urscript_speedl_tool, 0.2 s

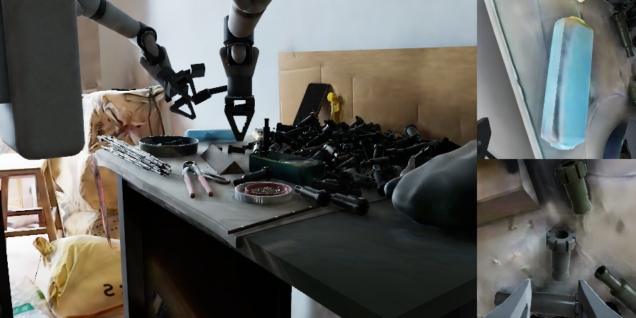R 4 165 1069, 1 100 -1, 3 1 100, 31. L -127 122 1300, 64 67 -38, 15 -59 -79, 89. Camera 210, 0 20 98, 100 0 0

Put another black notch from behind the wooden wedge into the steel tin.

speedl(in_tool([-0.002, 0.001, 0.019, 0.00, 0.00, 0.00]), a=5) # right
rq_move(166) # right
speedl(in_tool([0.000, 0.000, 0.000, 0.00, 0.00, 0.00]), a=5) # left
rq_move(2) # left
